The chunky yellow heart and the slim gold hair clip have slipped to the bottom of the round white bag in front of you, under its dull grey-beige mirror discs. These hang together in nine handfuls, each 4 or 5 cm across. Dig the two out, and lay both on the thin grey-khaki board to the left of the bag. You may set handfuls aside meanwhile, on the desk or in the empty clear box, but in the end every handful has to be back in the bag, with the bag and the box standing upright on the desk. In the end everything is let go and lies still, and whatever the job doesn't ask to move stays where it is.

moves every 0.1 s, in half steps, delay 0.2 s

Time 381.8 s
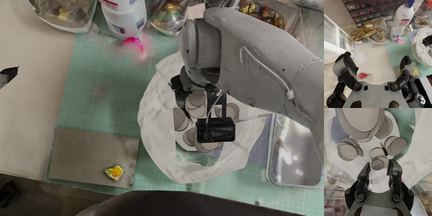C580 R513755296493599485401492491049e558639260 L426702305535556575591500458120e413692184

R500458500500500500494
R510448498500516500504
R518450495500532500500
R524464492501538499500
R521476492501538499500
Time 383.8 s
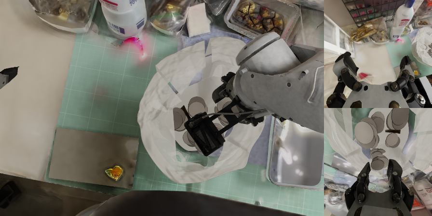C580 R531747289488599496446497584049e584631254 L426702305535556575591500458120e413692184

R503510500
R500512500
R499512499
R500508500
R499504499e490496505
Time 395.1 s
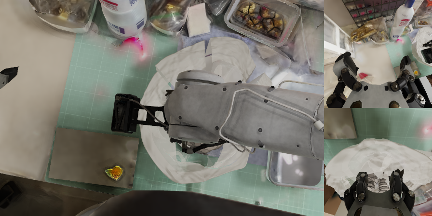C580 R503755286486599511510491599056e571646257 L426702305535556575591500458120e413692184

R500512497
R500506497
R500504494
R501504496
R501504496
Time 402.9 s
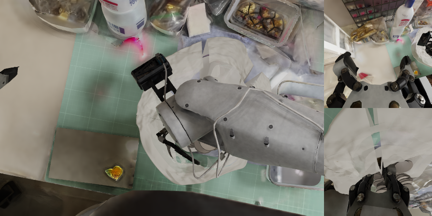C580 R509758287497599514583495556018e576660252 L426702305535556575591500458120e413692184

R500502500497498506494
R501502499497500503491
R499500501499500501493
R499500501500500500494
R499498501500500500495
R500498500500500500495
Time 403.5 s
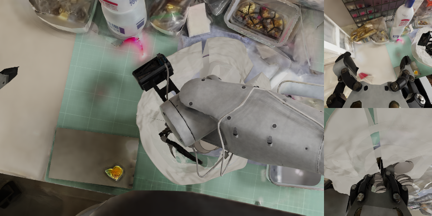C580 R509758287495599513582497557009e577660252 L426702305535556575591500458120e413692184

R500500500500500500495
R497460497500500500504
R494420497
R485396502503494503500
R482398502503488503500
R461430489501478501500
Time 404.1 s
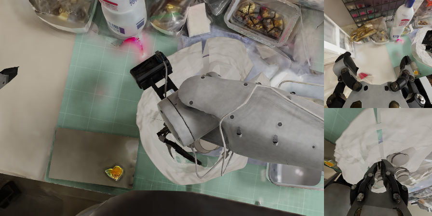C580 R508746286495599512582497557009e578656253 L426702305535556575591500458120e413692184

R444462482503468500500e470490513
R455484481501476499500e474504509
R452490479499478501500
R442492475500472500500
R452492481500478500500
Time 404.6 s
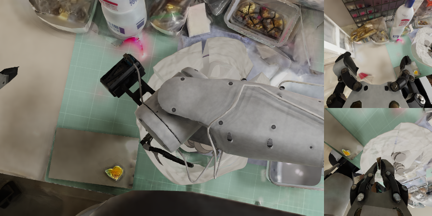C580 R497736282492599511568497573009e574650256 L426702305535556575591500458120e413692184

R454500483501478499500
R447508482501476499500
R445508475500476500500
R448514475500478500500
R442520475501476499500
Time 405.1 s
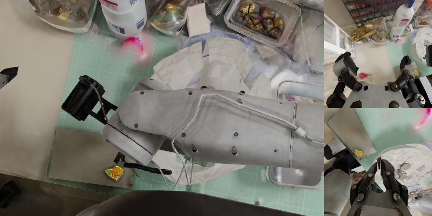C580 R483736276489599510551497586009e563650258 L426702305535556575591500458120e413692184

R436524472500476500500
R440532474500478500500
R443538476500478500500
R446538476499480499500
R469544486501490499500e467540483
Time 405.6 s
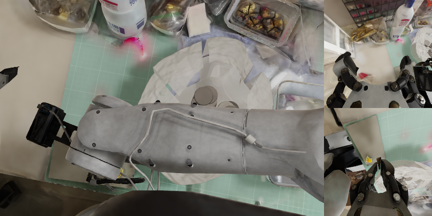C580 R467743269487599507531497595009e550655257 L426702305535556575591500458120e413692184

R490548493e486544482
R500546492497500500500
R500536497
R499528499
R499524499
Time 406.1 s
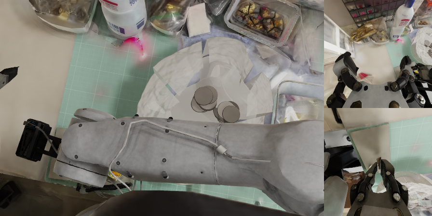C580 R464752268487599507528497596009e545661254 L426702305535556575591500458120e413692184

R499520499
R500514500e501522490
R500512500e502524489
R500514497
R501512499
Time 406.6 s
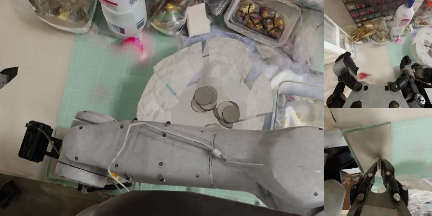C580 R464756268487599507527496596009e544665252 L426702305535556575591500458120e413692184

R501510499
R501510499
R500506500
hold
hold
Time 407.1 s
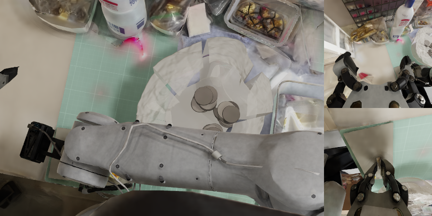C580 R464758268487599507528497596009e544667251 L426702305535556575591500458120e413692184

hold
hold
R500502500500498500514
R500500500500498500514
R500478500500500500511
R500456500
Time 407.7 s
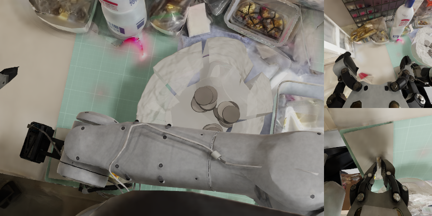C580 R464758268488599507527497596021e546666252 L426702305535556575591500458120e413692184

R517442502502512504500
R537440504503524508500e569494510
R547440502502528510500e578498506
R541440499501528511500
R541440499503526511500
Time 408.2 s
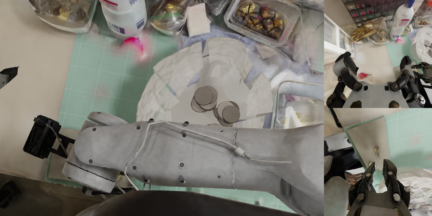C580 R470746268485598510541497591022e554664253 L426702305535556575591500458120e413692184

R544440502503528511500
R544440499502528510500
R544440499502528510500
R524462500502514507500
R509486502
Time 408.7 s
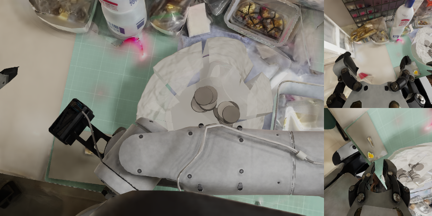C580 R480732268480596517563500577022e569662253 L426702305535556575591500458120e413692184

R501496501
R501496501
R500496500
R499496501
hold
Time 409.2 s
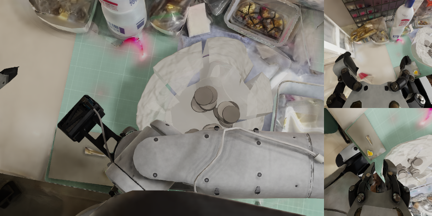C580 R482731268479596517564500577022e573661252 L426702305535556575591500458120e413692184

hold
hold
hold
hold
hold
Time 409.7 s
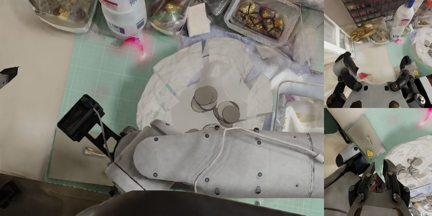C580 R481731268479596517564500577022e573661252 L426702305535556575591500458120e413692184

hold
hold
hold
hold
hold
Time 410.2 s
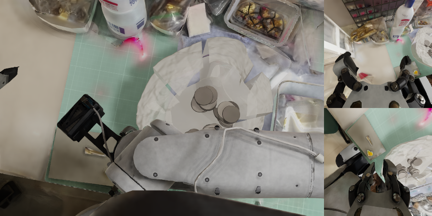C580 R481730268479596517564500577022e573661252 L426702305535556575591500458120e413692184

hold
hold
hold
hold
hold
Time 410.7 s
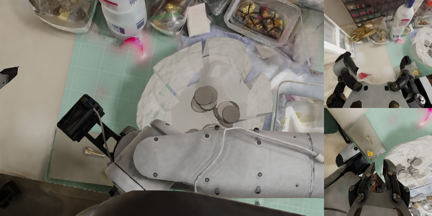C580 R481730268478596517564500577022e573661252 L426702305535556575591500458120e413692184

done
